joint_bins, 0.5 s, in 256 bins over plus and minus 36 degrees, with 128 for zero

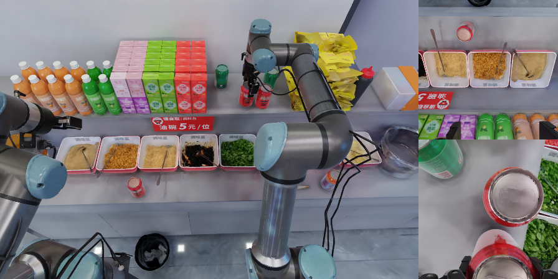R joints 89 -59 63 -94 -90 -102, 713 -225 362, 0 0 -100, -98 -19 0, 66. L joints 72 -127 112 -104 -81 -17, 377 410 546, 50 0 -87, -1 100 -1, 88. Camera -115 -7 1170, 57 -3 -82, -3 -100 2

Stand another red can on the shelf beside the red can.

127 128 130 126 128 127 140 128 128 128 128 128 128 255
